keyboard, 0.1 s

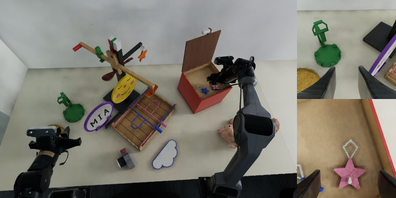R 366 717 501, -3 94 34, 100 -1 10, 67. L -308 625 208, -7 56 82, 100 1 7, 24. Camera 895, 2 88 48, 100 -2 0

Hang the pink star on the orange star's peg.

R> f5 x1 L> x1
